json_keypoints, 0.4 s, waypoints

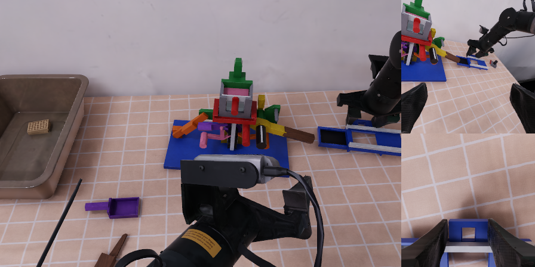R 517 -316 31, 24 0 -97, -16 -99 -4, 44. L 257 -57 186, 76 -58 -28, -42 -78 47, 100. Camera 14 18 543, 68 2 -73, -1 -100 -3
{"right": {"points": [488.8, -316.1, 148.1, 522.2, -285.0, 32.6, 511.9, -347.8, 30.3]}, "left": {"points": [166.0, 13.1, 219.9, 231.9, -103.6, 214.4, 282.8, -10.5, 158.2]}}

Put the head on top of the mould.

{"right": {"points": [430.0, -259.0, 252.4, 494.1, -200.7, 165.2, 491.2, -250.0, 146.2]}, "left": {"points": [166.2, 13.2, 220.0, 232.2, -103.5, 214.5, 283.0, -10.4, 158.2]}}
